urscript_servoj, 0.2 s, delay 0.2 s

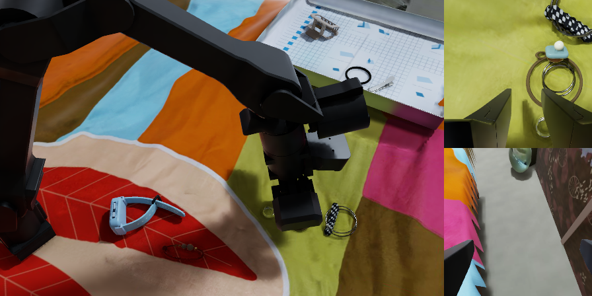R joints 0 71 75 -44 -1 -1, 357 -470 293, 76 2 -65, 3 -100 0, 86. L joints -44 114 81 -42 -7 3, 321 197 49, 27 -8 -96, -70 -70 -14, 24. Camera -42 31 549, 52 45 -72, 66 -75 0
servoj([0.0020, 1.2384, 1.3068, -0.7733, -0.0203, -0.0160]) # right
rq_move(0) # right
servoj([-0.7677, 1.9972, 1.4059, -0.7290, -0.1283, 0.0501]) # left
rq_move(185) # left

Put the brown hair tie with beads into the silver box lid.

servoj([-0.7716, 1.9775, 1.3441, -0.6485, -0.1322, 0.0497]) # left
rq_move(198) # left
